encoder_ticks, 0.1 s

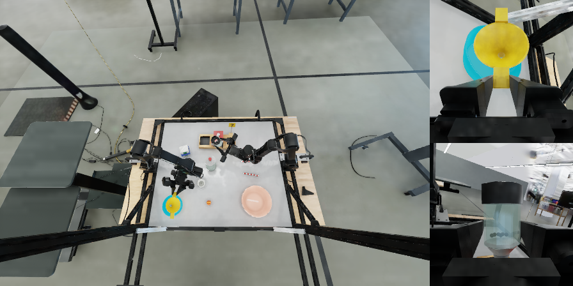R joints -3 111 37 83 24 162, 99 3 188, 46 88 13, 84 -48 25, 48. L joints -10 108 56 -64 54 -104, -181 263 79, -74 40 -54, 2 81 58, 22. Camera -295 0 1026, 42 2 -91, 0 -100 -3
2013,3315,2471,2994,2318,3893,48,1930,3277,2684,1322,2657,870,22

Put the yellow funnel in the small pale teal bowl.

1993,3284,2457,2964,2259,3841,6,1930,3279,2682,1321,2658,871,37
